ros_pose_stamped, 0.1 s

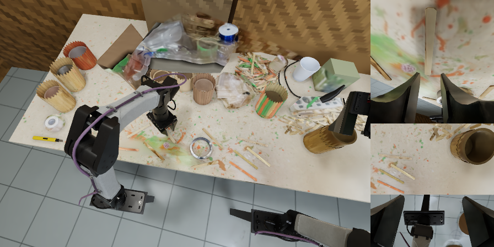R 273 -360 310, 50 -2 -87, -3 -100 1, 87. L 294 164 40, -4 1 -100, 76 -65 -4, 30. Camera 38 53 747, 39 6 -92, 15 -99 0
right_pose: {position: {x: 0.2730, y: -0.3598, z: 0.3100}, orientation: {x: 0.966, y: -0.014, z: 0.258, w: 0.007}}
right_gripper: {position: 0.0870}
left_pose: {position: {x: 0.2937, y: 0.1644, z: 0.0397}, orientation: {x: -0.909, y: -0.416, z: 0.017, w: 0.015}}
left_gripper: {position: 0.0295}

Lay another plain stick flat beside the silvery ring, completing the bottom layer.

right_pose: {position: {x: 0.2728, y: -0.3598, z: 0.3101}, orientation: {x: 0.966, y: -0.014, z: 0.258, w: 0.007}}
left_pose: {position: {x: 0.2990, y: 0.1745, z: 0.0360}, orientation: {x: -0.920, y: -0.393, z: 0.005, w: 0.000}}
left_gripper: {position: 0.0300}
